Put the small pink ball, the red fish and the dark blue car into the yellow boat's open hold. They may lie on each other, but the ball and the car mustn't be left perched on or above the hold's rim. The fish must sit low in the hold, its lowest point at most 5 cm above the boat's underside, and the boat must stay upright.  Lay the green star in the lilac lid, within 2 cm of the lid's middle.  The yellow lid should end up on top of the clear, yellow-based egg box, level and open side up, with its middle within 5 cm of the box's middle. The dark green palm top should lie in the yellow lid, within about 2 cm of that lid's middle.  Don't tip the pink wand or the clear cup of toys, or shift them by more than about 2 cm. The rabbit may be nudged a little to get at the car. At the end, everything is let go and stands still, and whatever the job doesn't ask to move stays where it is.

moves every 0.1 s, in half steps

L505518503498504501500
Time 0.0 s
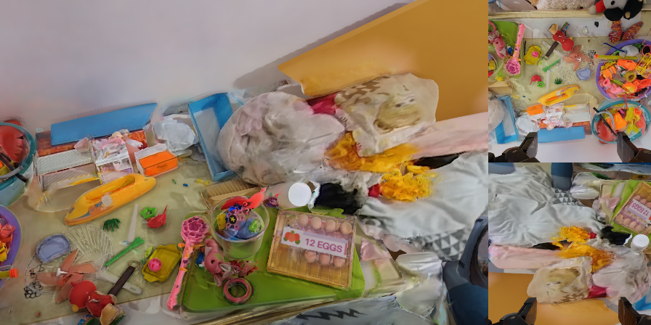C542 R633583435490587549403502476088 L400585380490587548402500479088

L512534509495510503500
L526574519488520505500
L538608530484530506500
L550644539479538509492
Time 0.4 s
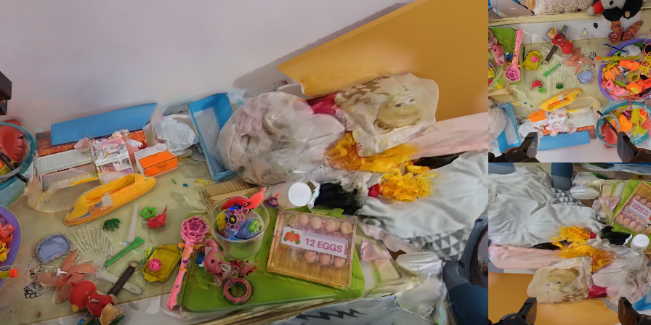C542 R633583435490587549403502476088 L403592382491589545401497485088

L559670545475546510492
L566688549472550512488
L568696549472552512488
L570702550470554513488
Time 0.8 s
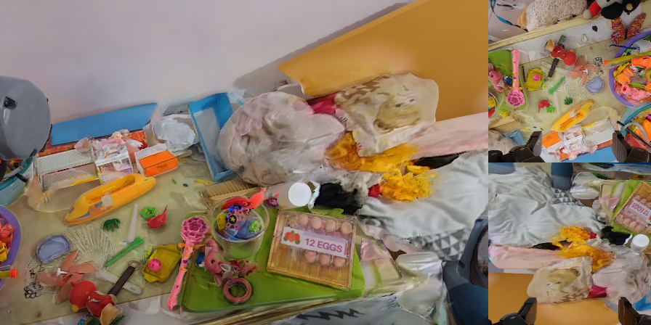C542 R633583435490587549403502476088 L410613388495593537400492506079

L571702548470554513493
L573704548470554513491
L573704548470554513493
L571704548470554513490
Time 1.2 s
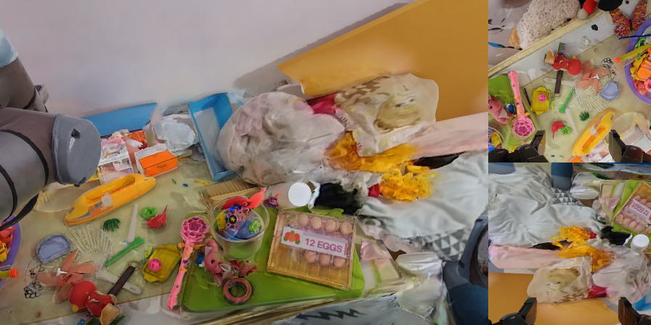C542 R633583435490587549403502476088 L419638394497597526405489529072

L570704550470554513492
L570704550470554513490
L570704550470554513492
L570704550470554513490
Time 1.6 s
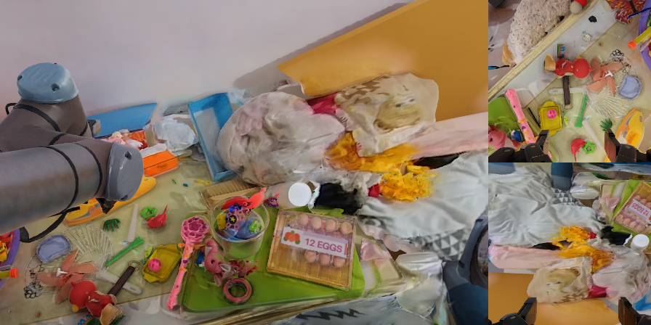C542 R633583435490587549403502476088 L427662401495599514415489551064

L571704548470554513493
L571704548470554513491
L570704552470554513493
L568700551472554512491
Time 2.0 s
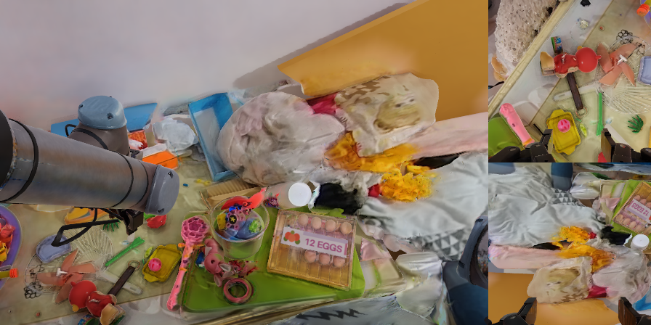C542 R633583435490587549403502476088 L435686407492600503429492570057

L564694548472552512493
L556668542475546510493
L549644536479538509494
L537608527484530506495
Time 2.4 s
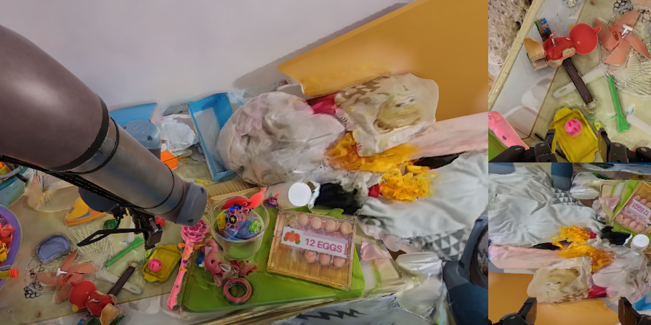C542 R633583435490587549403502476088 L442707412487599495444497583050

L528580521488522505500
L519556515493514502500
L514538512495510503500
L509522506498506501500
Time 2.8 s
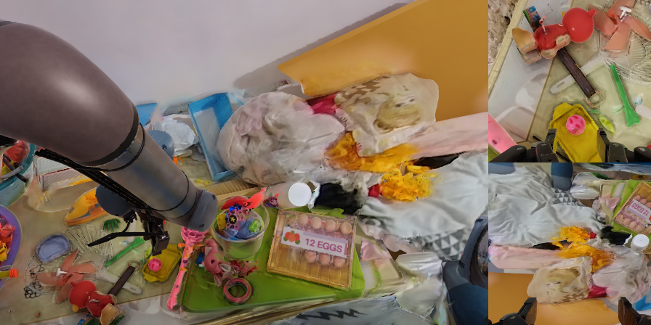C542 R633583435490587549403502476088 L445715414485599492450500587048

L505512505
L503506503
L501504502
hold
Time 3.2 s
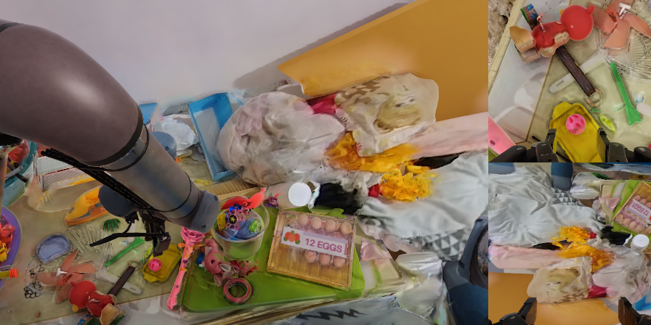C542 R633583435490587549403502476088 L445716414485598492451500587048

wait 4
L500516502
L500534502
L498560501
L494582501
L492592498
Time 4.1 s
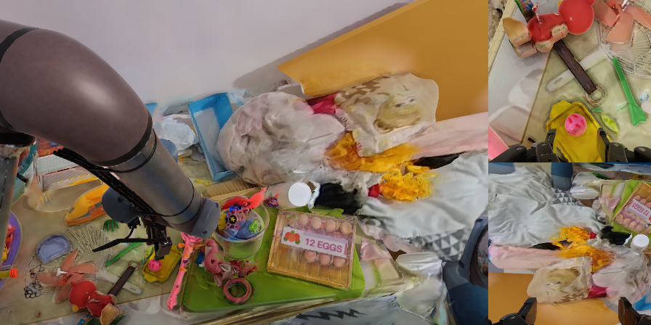C542 R633583435490587549403502476088 L445721415485598492451500587048

L489594495
L489580495
L489564495
L491546496
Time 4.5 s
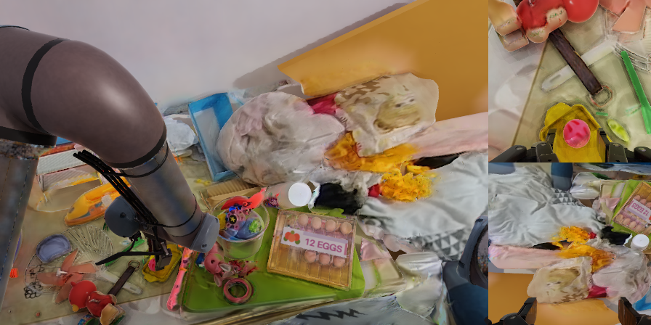C542 R633583435490587549403502476088 L444732414485598492451500587048

L493532496
L497520497
L496512499
L498506500500500500460
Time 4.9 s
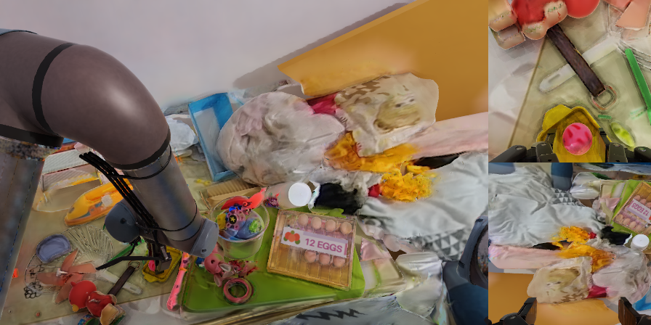C542 R633583435490587549403502476088 L444735414485598492451500587048

L498502500500500500460
L498498500500500500460
L498496500
L498496500500500500460
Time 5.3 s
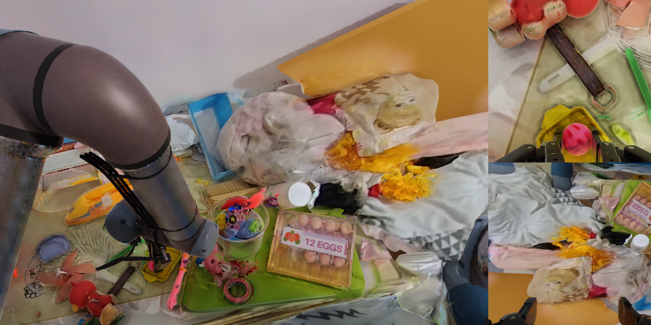C542 R633583435490587549403502476088 L444736414485598492451500587033

L498496500500500500467
L498496500500500500467
L500496500500500500467
L500498498
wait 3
L497482503
L494462509
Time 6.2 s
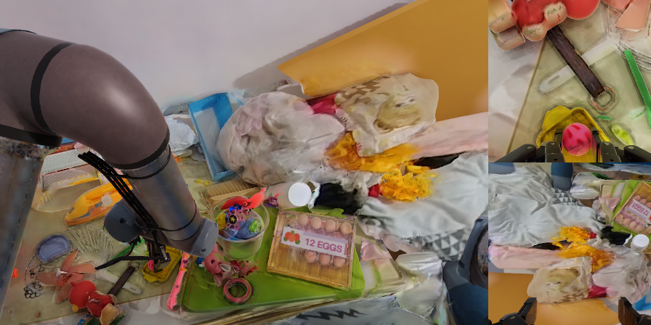C542 R633583435490587549403502476088 L444735414485598492451500587033

L482430522
L473404535
L457404566499528496490
L444412594498556493490
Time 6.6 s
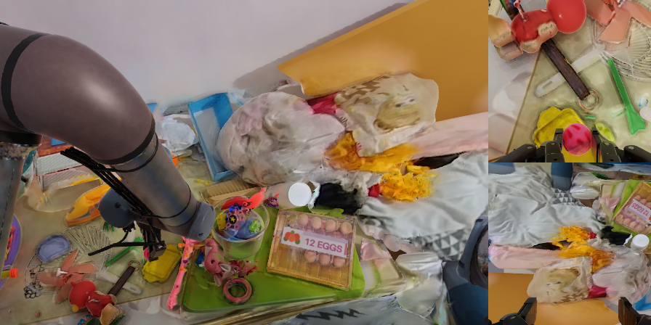C542 R633583435490587549403502476088 L441725418485598492454500589033

L429430623497584489490
L420444645497602487490
L412454660497612485490
L408462667497618485490
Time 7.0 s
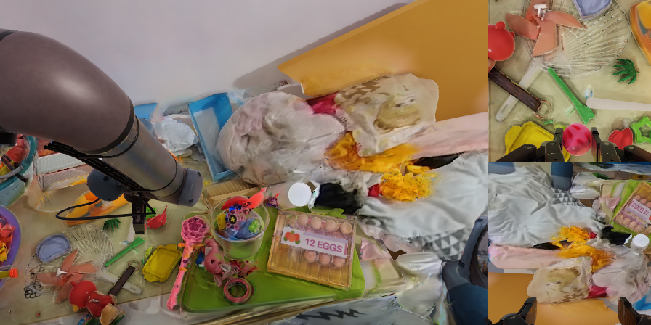C542 R633583435490587549403502476088 L433718432487599495485503599033

L405466671497620485490
L403468672497622485490
L405468671497620485490
L406470667497618485490
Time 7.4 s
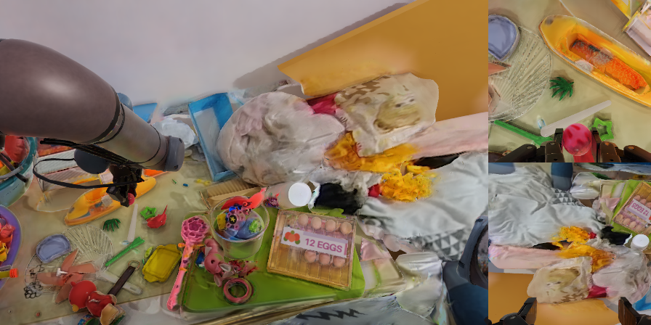C542 R633583435490587549403502476088 L421713455493600500541503591033

L417474647497602487490
L429478625497588489490
L446484594498568491490
L460490571498550493490
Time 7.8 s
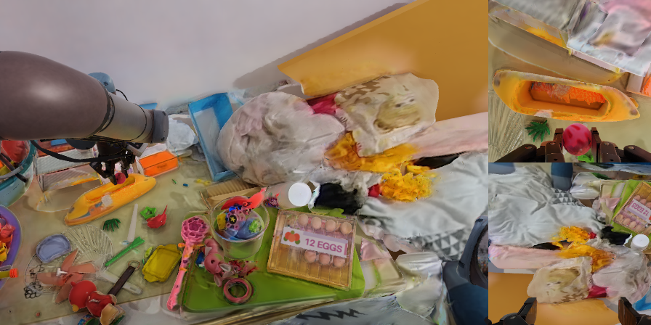C542 R633583435490587549403502476088 L412710470498600500572501569033

L472494549499534496490
L482498533499522496490
L487500520500514498490
L493502511500508498490
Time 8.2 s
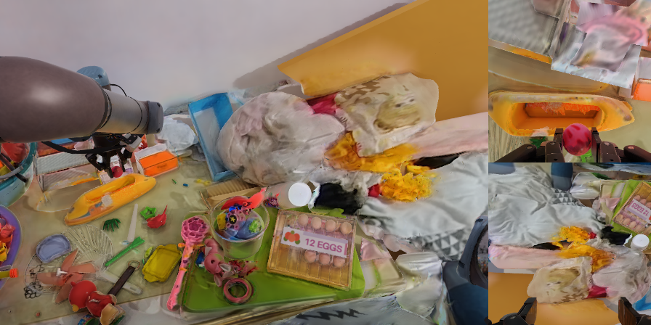C542 R633583435490587549403502476088 L410709475500600500580500561033

L497502505
L497502503
hold
hold
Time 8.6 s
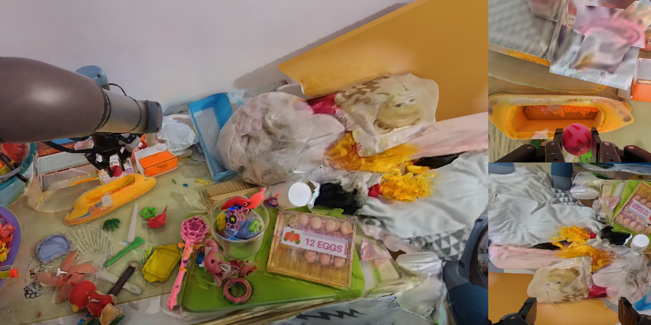C542 R633583435490587549403502476088 L409709475500600500580500559033

hold
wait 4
L500518502
L497534503
L497552505
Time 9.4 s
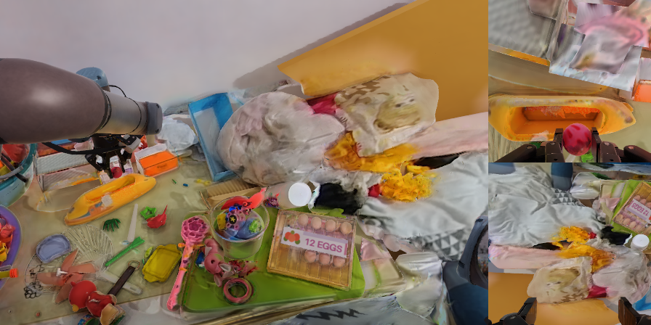C542 R633583435490587549403502476088 L409711476500600500580500559033

L496564507
L497566505
L497566505
L497564503
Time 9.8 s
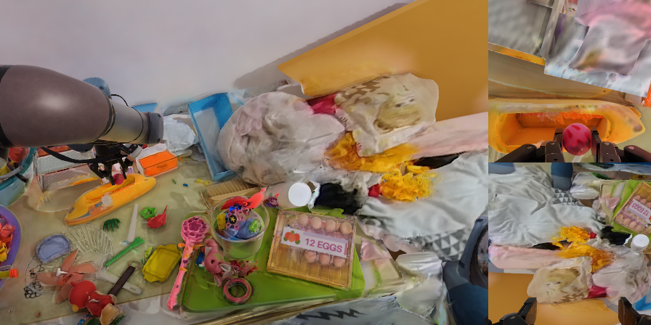C542 R633583435490587549403502476088 L409719476500600500580500560033

L500562502
L500562502
L500560500
L500554500
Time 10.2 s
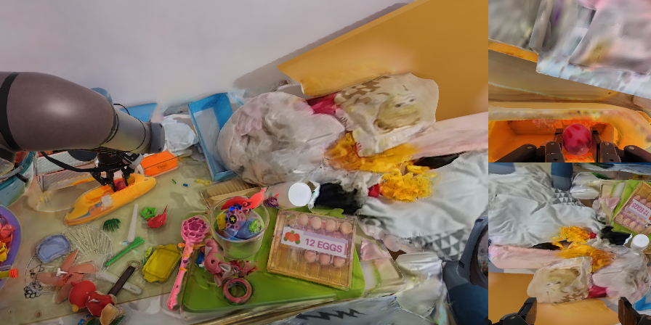C542 R633583435490587549403502476088 L408726476500600500580500560033

L500548500
L500538502
L500530502
L500520502
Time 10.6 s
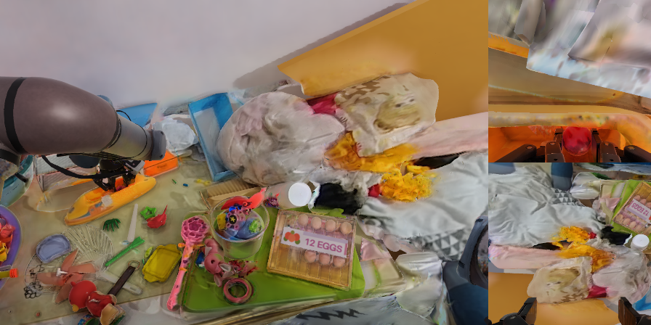C542 R633583435490587549403502476088 L408731476500600500580500560033

L500512502
L500506502500498500514
L500502500500498500509
L500500500500498500509
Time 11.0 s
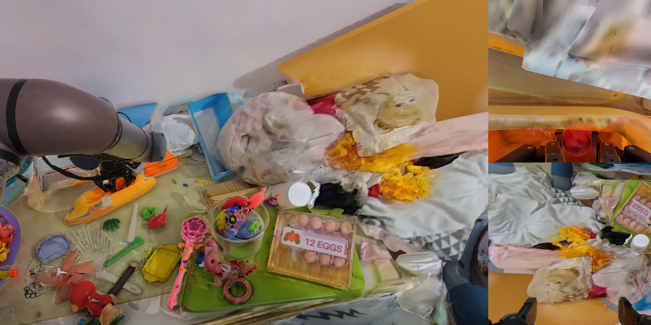C542 R633583435490587549403502476088 L408733476500600500580500560033

L500498500500498500509
L500498500500500500509
hold
hold
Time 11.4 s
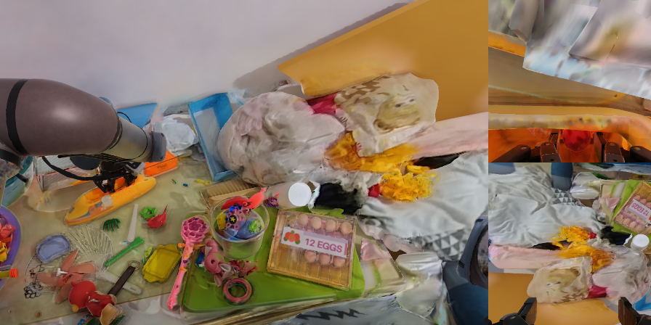C542 R633583435490587549403502476088 L408733476500600500580500560042

hold
L500478500
L500460500
L502422499
L503392497
L509386490500498500510
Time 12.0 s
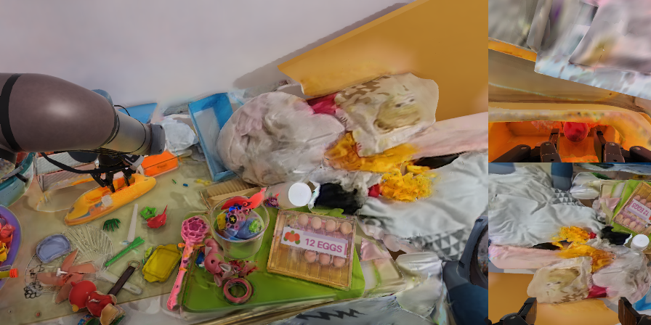C542 R633583435490587549403502476088 L408727476500600500580500560042

L514388485498494500510
L535408465498492500517
L554426447498492500517
L587446414496476493514
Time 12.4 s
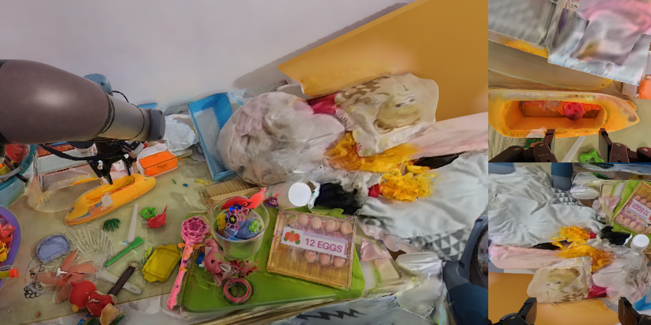C542 R633583435490587549403502476088 L412713473500600499578500562053

L612460387493458488508
L633474366490444483506
L647482350488436481500
L655490344488434481500
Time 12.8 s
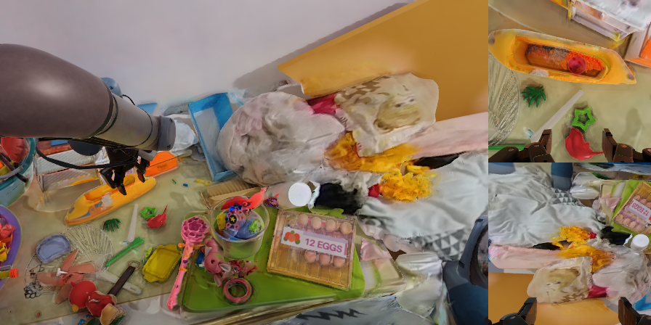C542 R633583435490587549403502476088 L427710458507600496564498577060

L660494339488436481500
L661496337488436481500
L661498335489434479500
L658498339489430479500
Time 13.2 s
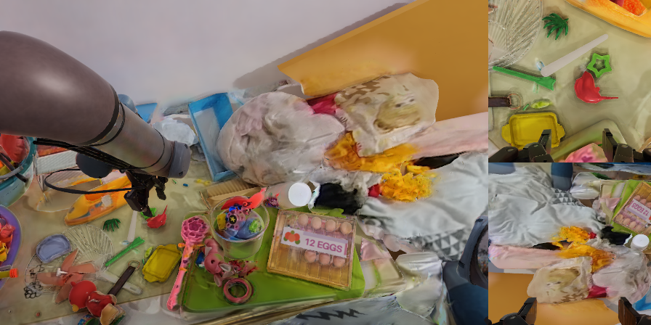C542 R633583435490587549403502476088 L446709439516599495541498591060

L655498342489428477500
L637498360490442481500
L618498378493456486500
L590498407496472491500
